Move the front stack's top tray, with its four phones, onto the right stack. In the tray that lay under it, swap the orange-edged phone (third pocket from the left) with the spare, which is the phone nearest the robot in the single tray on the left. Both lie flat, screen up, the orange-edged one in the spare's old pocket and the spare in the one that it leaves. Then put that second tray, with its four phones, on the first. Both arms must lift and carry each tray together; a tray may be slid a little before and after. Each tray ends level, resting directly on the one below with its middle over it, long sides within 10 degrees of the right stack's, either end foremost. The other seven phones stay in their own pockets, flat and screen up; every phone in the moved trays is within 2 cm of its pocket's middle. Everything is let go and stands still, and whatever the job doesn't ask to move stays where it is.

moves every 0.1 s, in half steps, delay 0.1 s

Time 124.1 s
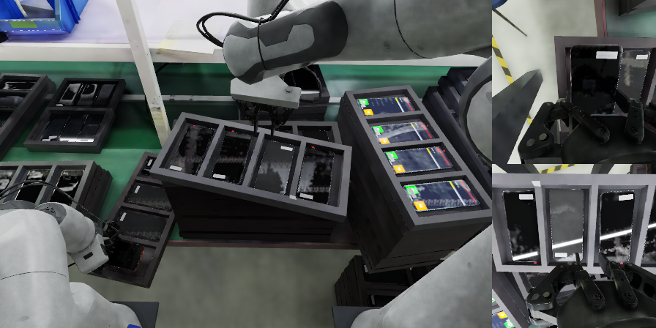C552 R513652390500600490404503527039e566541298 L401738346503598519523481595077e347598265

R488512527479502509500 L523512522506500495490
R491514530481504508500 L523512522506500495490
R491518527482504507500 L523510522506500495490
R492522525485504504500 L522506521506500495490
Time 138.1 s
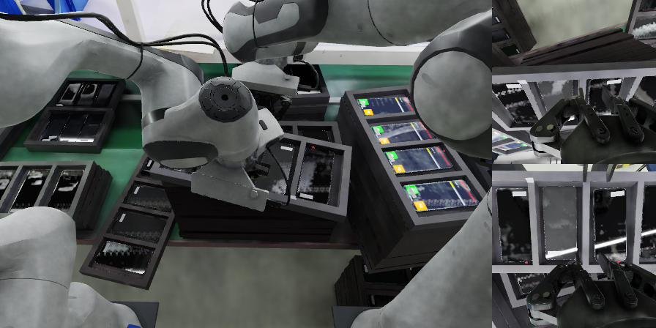C552 R512655395495598479404501527039e562545307 L498658360504594533404494529038e403542292

L539460517506498485500
L538456518507498484500
L538452518507498484500
L538448518507498484500
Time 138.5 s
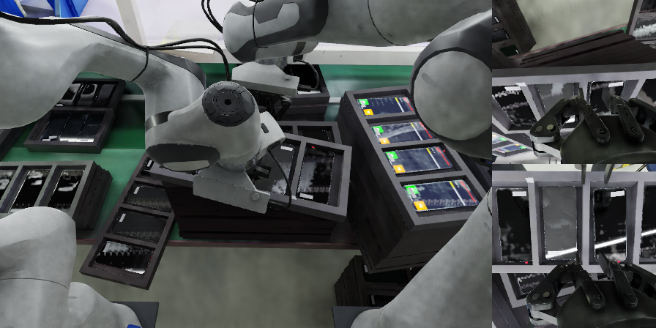C552 R512655395495598479404501527039e562545307 L498660360504594533404494528038e405541292

L536448520507498484500
L536446520507500484500
L529452517507500487500
L519464511505500491500
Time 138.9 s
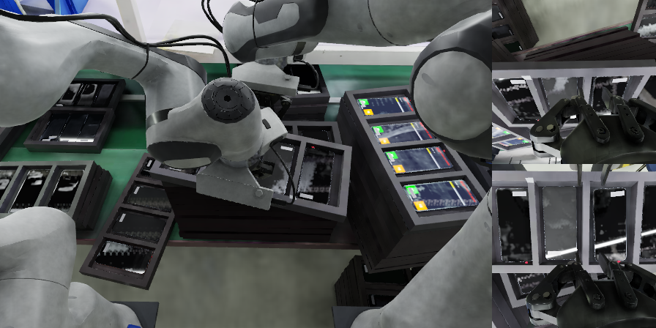C552 R512655395495598479404501527039e562545307 L502656362508593535404498528038e404541292

L508478504
L500492500
hold
L495506497
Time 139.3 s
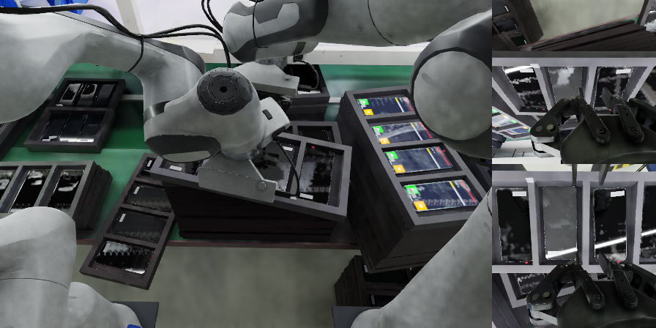C552 R512655395495598479404501527039e562545307 L504653363511592536404501528038e402542292

L495508497
L495508497
L495506497
L496506498
L497504500
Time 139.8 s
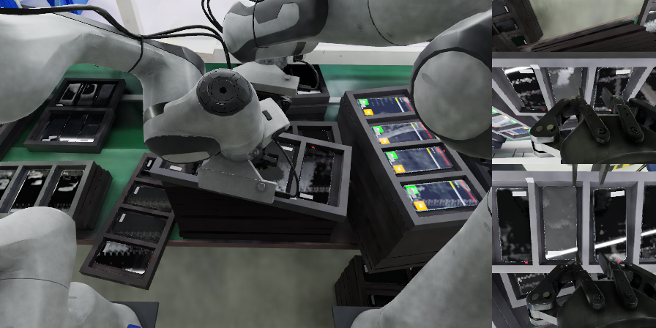C552 R512655395495598479404501527039e562545307 L503653362511593536404500528038e402542292

hold
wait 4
R500512500 L494514502
R497522500 L493528501
R497538500 L493542501
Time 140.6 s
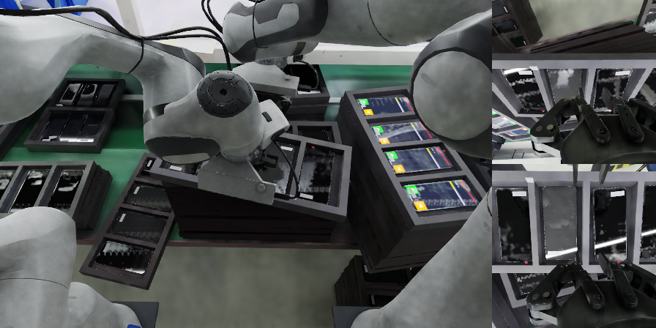C552 R512655395495598478404501527039e562545308 L503655362510593536404499528038e404541292

R497550500 L498552501
R499554498 L503554503
R502554496 L505552503
R502544493 L505544503
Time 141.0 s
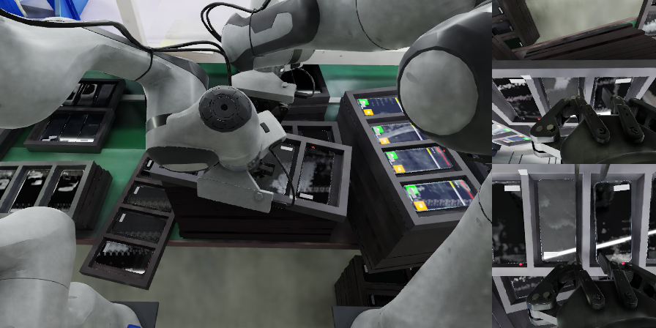C552 R511662396495598478404502528039e560546311 L502662362509593536404498527038e408540293

R501534492 L507536505
R501524492 L507526505
R501516492 L507518505
R501510492 L505510503
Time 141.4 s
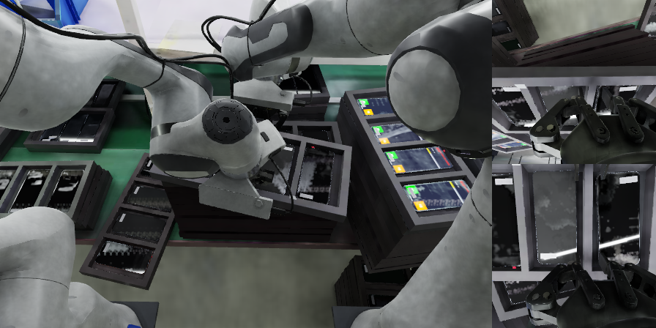C552 R511666396496598478404502528039e559548312 L502666362508593536404498527038e413540293

R501506492 L505504503
R500504490500498503461 L505500503499502496462
R500502490500498503461 L505498503498502494462
R500502490500498503464 L507498505498502494464
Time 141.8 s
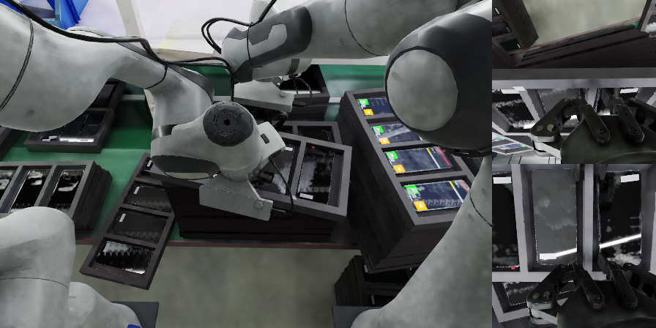C552 R511667396496598478404502528032e559548313 L502667362508593536404498527032e414540294

R501500492501498504473 L505498503499502496473
R499496493500500503482 L503500500499502498483
R498496494500500503485 L501500502499502498485
R498490494500500503485 L501492502499502498485
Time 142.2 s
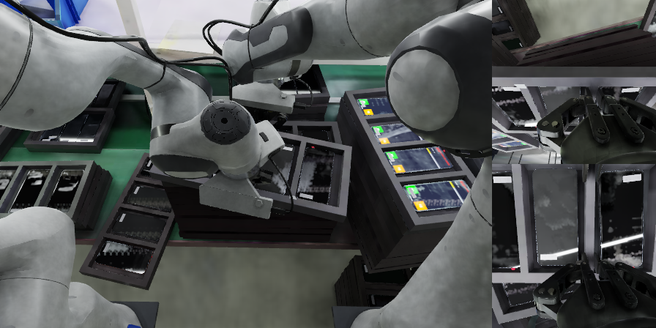C552 R512667395496598479404502528015e559548312 L502667362510593536404500527015e414540294

R498482494500500503485 L501486502500502500485
R498472494 L501476502
R498462494 L501466502
R498456494 L501458502
R498450494 L501452502
R499450493 L503454500
R501454492 L504456499
R500462490 L506462498
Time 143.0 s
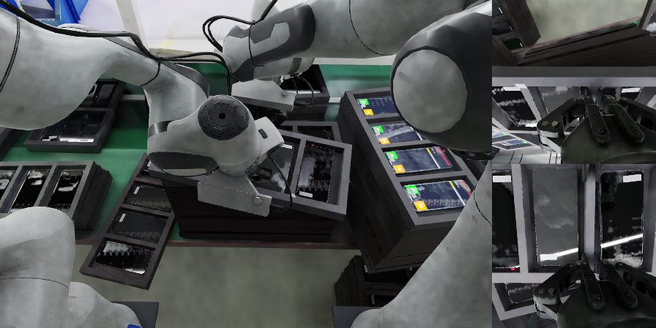C552 R511665396495598480404501528015e560547311 L502664362510593536404500528015e411540293

R501466489 L506468498
R501470489 L506472498
R501472489 L507472497
R502472490 L506474498
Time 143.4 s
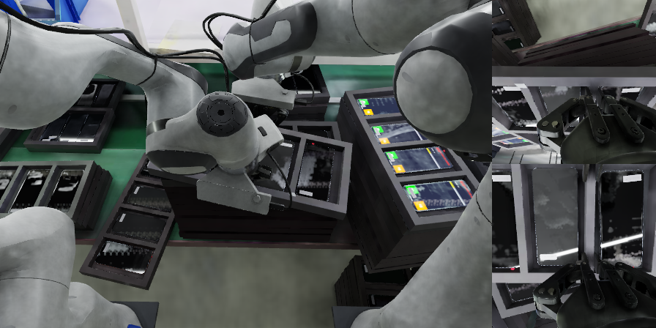C552 R511664395495598480404500528015e560546310 L502663362510593536404500528015e409540293

R501476492 L506478501
R500482497 L505486503
R499490498 L503492507
R498496501 L503500507
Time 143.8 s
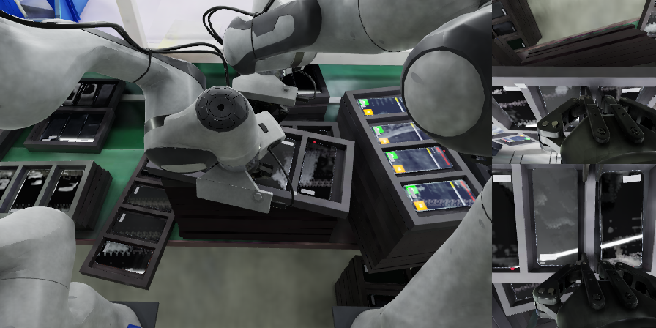C552 R512661395495598479404501528015e561546309 L502660361510593536404500528015e406541292

L502502509
R497502500 L501504507
R496502498 L501504507
R494504499 L501506507
R507502499500502500490 L509504508500502500490
R518502501500506500490 L519504511500506500490
R548500505500512500490 L538502516500512500490
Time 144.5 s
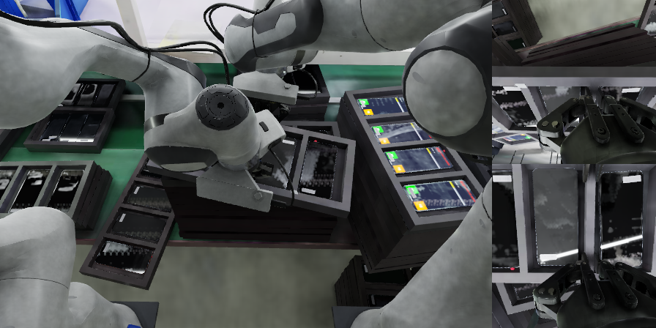C552 R512660395494598479404501528015e562546309 L502659361511593536404500528015e406541293

R575500507500520500490 L557502521500520500490
R576500506502520499490 L559504519502520499490
R588500504502522499490 L567506520502522499490
R594500502503524497490 L570508521502524499490
